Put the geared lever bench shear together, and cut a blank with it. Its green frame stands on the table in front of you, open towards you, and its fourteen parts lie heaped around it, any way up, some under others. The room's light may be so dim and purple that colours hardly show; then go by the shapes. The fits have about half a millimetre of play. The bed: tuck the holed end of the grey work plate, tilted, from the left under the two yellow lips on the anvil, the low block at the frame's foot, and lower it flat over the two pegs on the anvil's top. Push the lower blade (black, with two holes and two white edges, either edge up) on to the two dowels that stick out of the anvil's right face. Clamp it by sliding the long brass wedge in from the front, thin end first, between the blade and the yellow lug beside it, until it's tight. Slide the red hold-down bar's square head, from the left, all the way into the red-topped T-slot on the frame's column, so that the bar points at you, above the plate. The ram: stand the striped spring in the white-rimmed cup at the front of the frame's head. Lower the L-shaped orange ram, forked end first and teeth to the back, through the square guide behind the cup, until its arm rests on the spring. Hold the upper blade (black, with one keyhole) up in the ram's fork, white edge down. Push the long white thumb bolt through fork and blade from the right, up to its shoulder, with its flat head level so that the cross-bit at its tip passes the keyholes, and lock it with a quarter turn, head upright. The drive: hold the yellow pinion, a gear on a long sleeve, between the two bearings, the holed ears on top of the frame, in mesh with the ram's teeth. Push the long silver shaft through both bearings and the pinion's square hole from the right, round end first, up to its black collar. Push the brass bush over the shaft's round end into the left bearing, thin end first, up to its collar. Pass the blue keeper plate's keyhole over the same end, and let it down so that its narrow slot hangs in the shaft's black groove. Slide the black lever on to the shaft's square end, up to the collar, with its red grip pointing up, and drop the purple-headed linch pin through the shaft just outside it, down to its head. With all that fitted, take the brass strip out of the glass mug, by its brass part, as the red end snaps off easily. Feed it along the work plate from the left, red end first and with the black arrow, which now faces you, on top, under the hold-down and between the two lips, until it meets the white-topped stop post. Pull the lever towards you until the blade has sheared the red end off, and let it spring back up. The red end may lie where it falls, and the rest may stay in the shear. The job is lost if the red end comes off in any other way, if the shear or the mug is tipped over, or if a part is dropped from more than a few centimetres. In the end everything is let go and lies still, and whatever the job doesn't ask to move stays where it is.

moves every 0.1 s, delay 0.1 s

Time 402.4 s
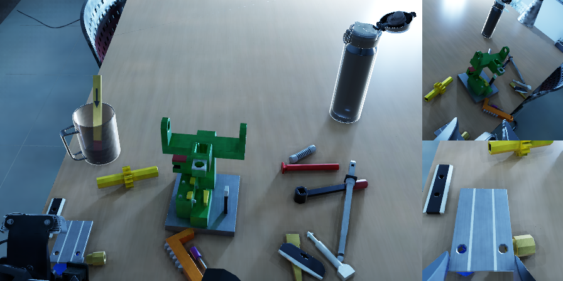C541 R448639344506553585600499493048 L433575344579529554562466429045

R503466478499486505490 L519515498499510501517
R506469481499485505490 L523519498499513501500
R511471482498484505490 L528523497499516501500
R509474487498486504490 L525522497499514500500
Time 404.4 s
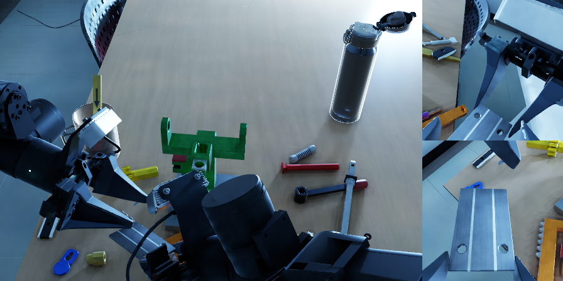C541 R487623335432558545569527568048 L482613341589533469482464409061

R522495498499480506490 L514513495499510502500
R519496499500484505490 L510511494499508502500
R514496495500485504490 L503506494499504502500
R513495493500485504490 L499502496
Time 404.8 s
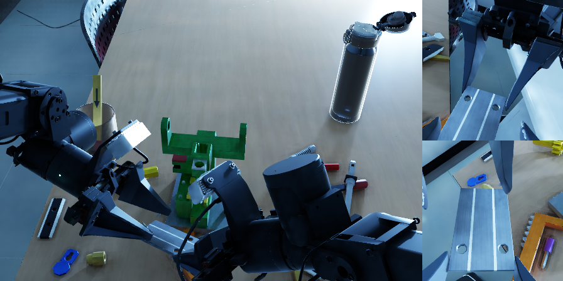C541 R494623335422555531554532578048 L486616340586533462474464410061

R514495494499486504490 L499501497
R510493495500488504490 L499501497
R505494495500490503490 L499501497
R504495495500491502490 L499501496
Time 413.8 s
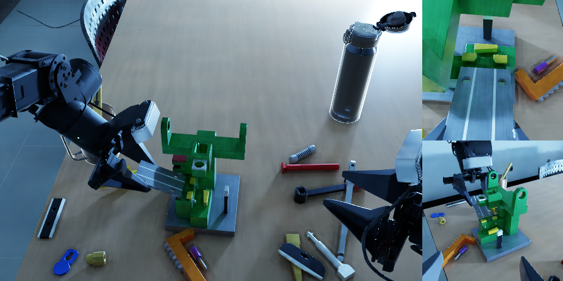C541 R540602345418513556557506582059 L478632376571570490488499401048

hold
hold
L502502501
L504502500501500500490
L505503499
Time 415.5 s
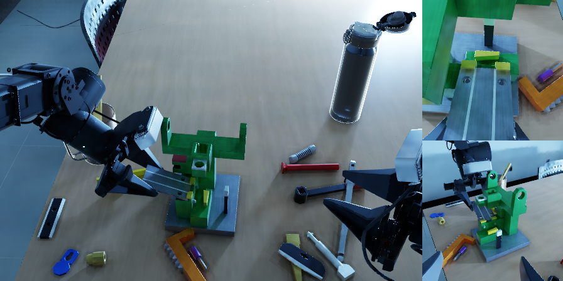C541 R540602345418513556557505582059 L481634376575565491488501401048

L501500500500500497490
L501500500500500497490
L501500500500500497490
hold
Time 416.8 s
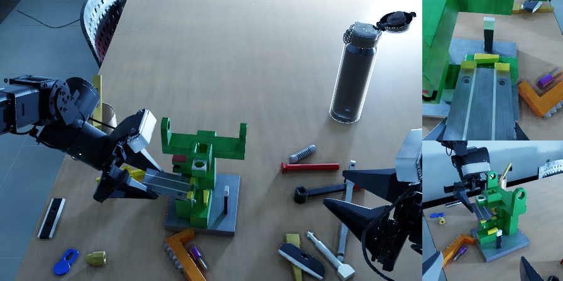C541 R540602345418513556557505582059 L481635376582557491489500401048

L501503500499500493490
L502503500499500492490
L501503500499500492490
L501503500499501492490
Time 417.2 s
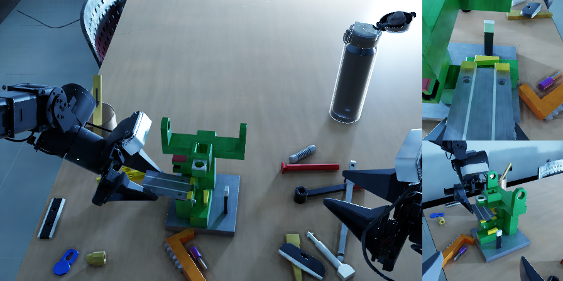C541 R540602345418513556557505582059 L481636376585552491489501401048

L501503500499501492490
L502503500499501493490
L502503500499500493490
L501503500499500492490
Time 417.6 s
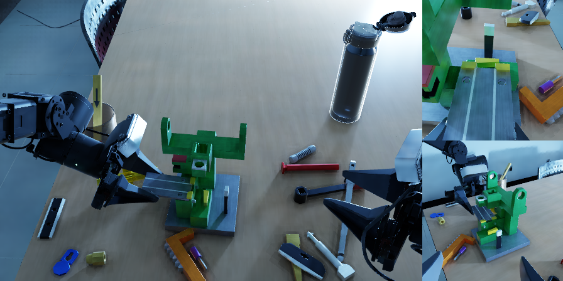C541 R540602345418513556557505582059 L481637376589544490489501401048

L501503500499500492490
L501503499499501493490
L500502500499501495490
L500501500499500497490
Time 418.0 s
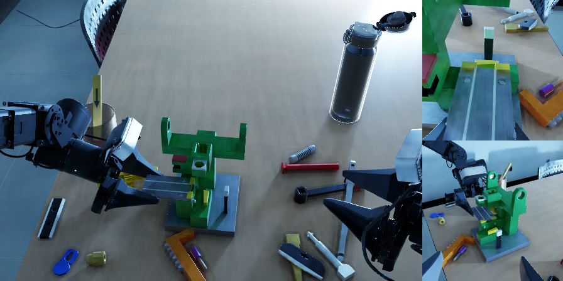C541 R540602345418513556557505582059 L481638376592539490489501401048

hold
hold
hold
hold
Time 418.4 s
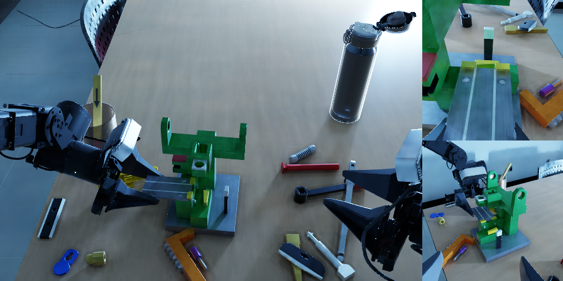C541 R540602345418513556557505582059 L481638376592537490489501401048

hold
hold
L500500499499500500514
L500500499499500501509
L500500499499500501507
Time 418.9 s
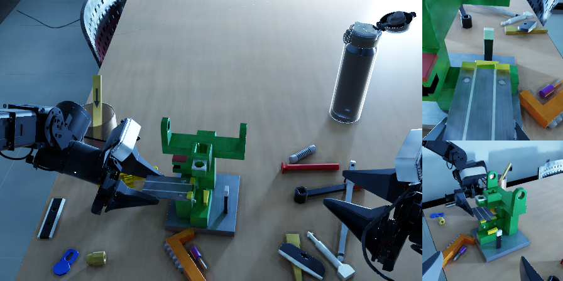C541 R540602345418513556557505582059 L481638376592537490489501401052

hold
hold
hold
R487504496498503503500 L492498501
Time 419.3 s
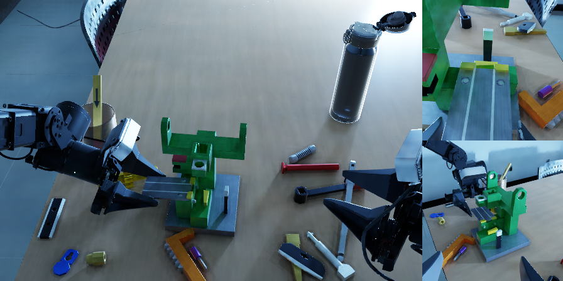C541 R540602345418513556557505582059 L481638376592537490489500401056

R475507492496507506500 L485495502
R468509489494509508500 L480495502500499501482
R468507491494511508500 L479496501500498501482
R472507492494511508500 L482496500500499501489
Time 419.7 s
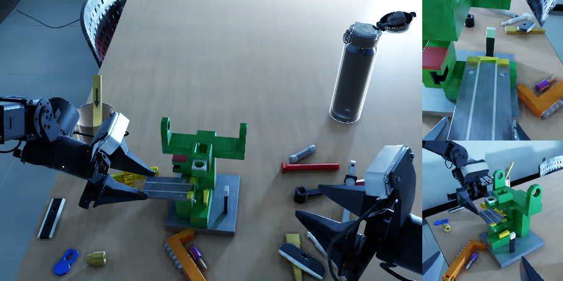C541 R528606341422511562563515576059 L477635376592537490489500401048

R473508492494512508500 L484497501499497503491
R471509492494512509500 L484499501496495504491
R473507493494512508500 L484500501496493505491
R473507493494512508500 L483501502495492506490
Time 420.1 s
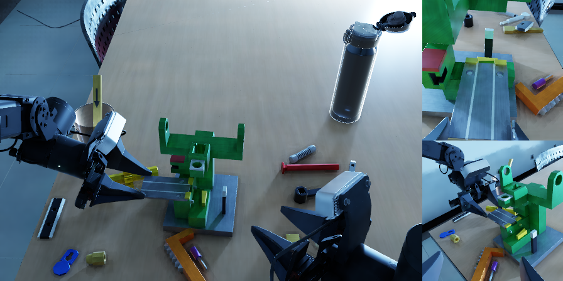C541 R516610337429510570570527567059 L476635376592538491490500400047

R471508492494513508500 L482502503494491507490
R474509492494512508500 L482502504494491506490
R475507493495512509500 L480503504493489508490
R472507492495512509500 L478504504492487509490
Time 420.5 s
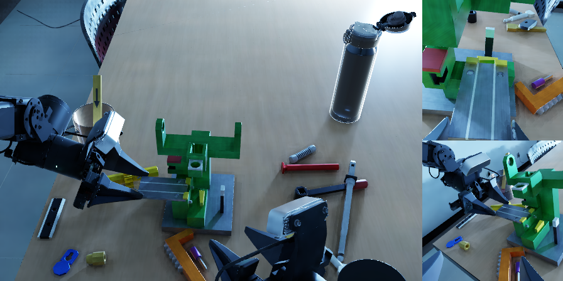C541 R506614334437511577574536556059 L475634375591541494495497400047

R473505492495511509500 L477504505491487509490
R473504492495512509500 L475505505490486510490
R471506491494513509500 L473506505489484511490
R473507491494512509500 L484503502493488508500
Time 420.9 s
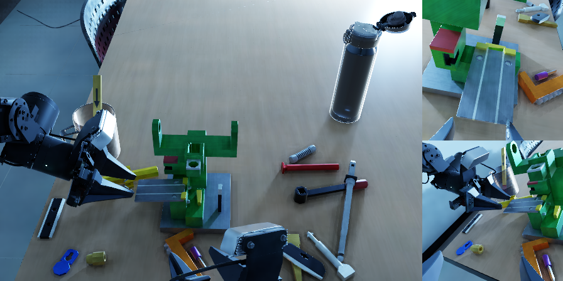C541 R492618330447511584577548542059 L466635376586550504512487402038

R474508491494512509500 L494501500495491507500
R472509491494512509500 L492501501495490507500
R500500500500500500500 L500500500500500500500
R500500500500500500500 L500500500500500500500
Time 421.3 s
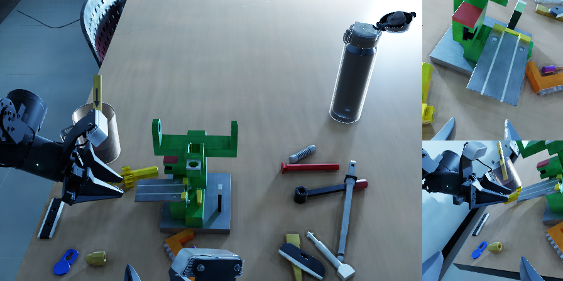C541 R483620327454512588576556532059 L465635376583556508521482404037

R498499500
R492502495
hold
hold
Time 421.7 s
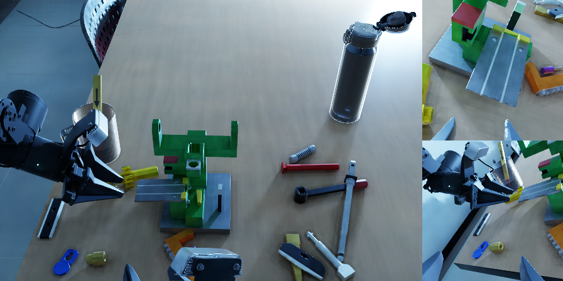C541 R482620327455511588576556532059 L465636375583555507521481404037

hold
hold
hold
hold
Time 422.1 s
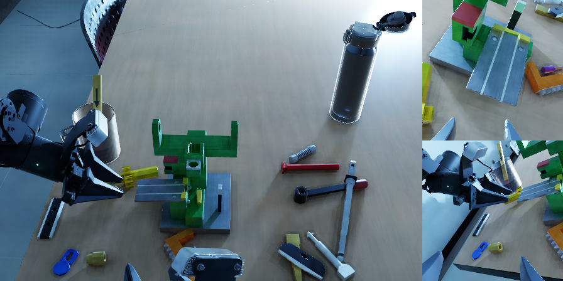C541 R483620327455511589576556531059 L465636376583556507521482404037

hold
R489504496498504502500 L496500500498496503500
R478508492495508505500 L492501500495493505500
R472510490494509506500 L488501500493488508500
R474510491494509506500 L486502499491486510500
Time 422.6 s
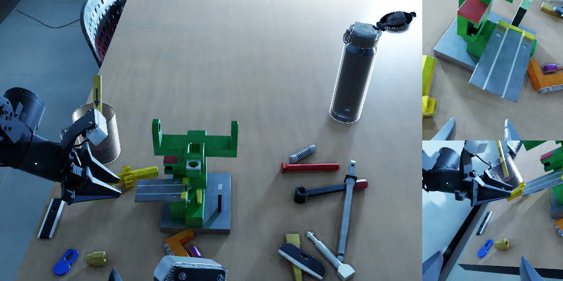C541 R475622324461513591575561524059 L463636375579561511529479407037

R486507495496506503500 L486502500491484511500
R497503499498503501500 L486503500490484511500
R502501502 L486504499490484511500
L485503498489484511500
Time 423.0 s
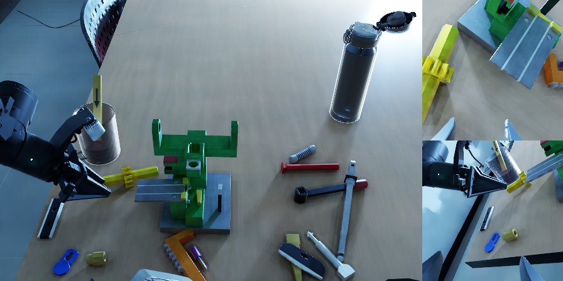C541 R471623323465514592574564518059 L457637376566573518550475417037

L485503497489484511500
L485503498489484511500
L486502498490484511500
L485502498490483511500
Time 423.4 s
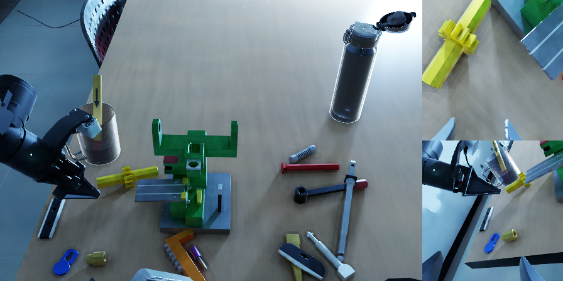C541 R472623323465515592575564518059 L452638375553582520566474430037

L485502498490483511500
L485502498490483511500
L485502498489484511500
L484503497489484511500
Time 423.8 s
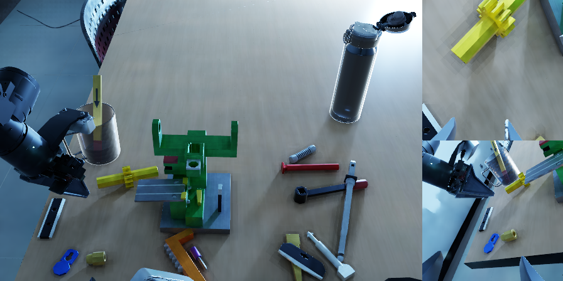C541 R472623323465515593575564518059 L446637375536591520584478450037

L484505496488484512500
L484506495488483512500
L484505495489483512500
L484505495489484511500
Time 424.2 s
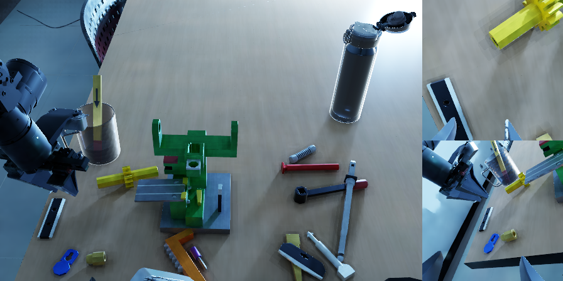C541 R472623323465515593575564518059 L441638374521597514593485468037

L489505496492489508500
L491505496493491507500
L492504496493492507500
L491504497493491507500
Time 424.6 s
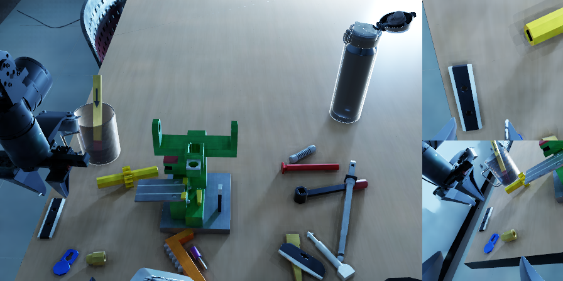C541 R472623323465515593575564518059 L436638374509599508598492484037

L492504496494493506500
L492503496494493506500
L491503497494492507500
L493503497495494506500
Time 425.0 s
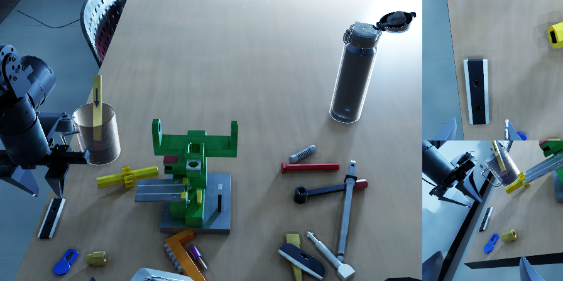C541 R472623323465515593575564518059 L434638373502600503600498493037

L496504497496497503500
L499503497
L499503498
L499503498
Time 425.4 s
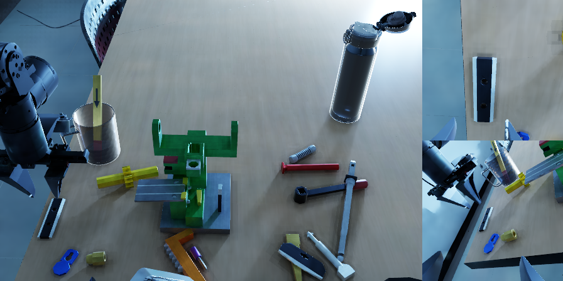C541 R472623323465515593575564518059 L433638373500600501600500496037

L499503498
L499502499
hold
hold
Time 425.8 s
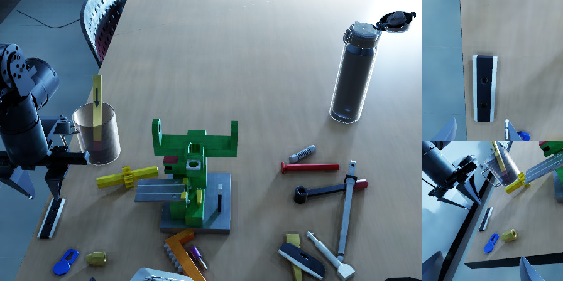C541 R472623323465515593575564518059 L433639372500600499600500496037

hold
L499511499
L499519499501499500500
L499518500
L499513503
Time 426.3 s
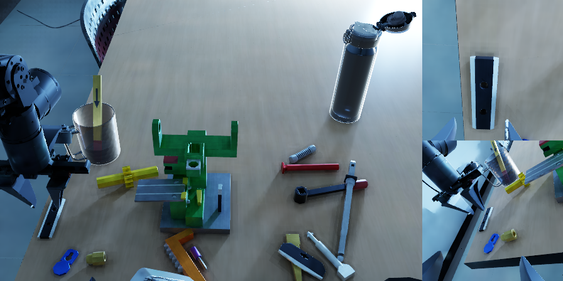C541 R472623323465515593575564518059 L433645371499600498600500496037

L499511503
L499511502
L499509502
L499506502
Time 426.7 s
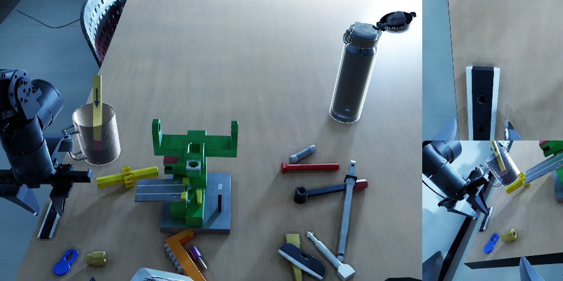C541 R472623323465515593575564518059 L433648371500600500600500496037

L499507501
L499508501
L499509501
L499509501
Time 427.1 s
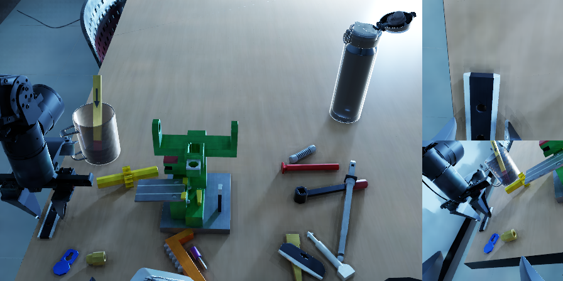C541 R472623323465515593575564518059 L433651371500600500600500497037

L499506501
L499503501
L499503501
L499503501501499500463
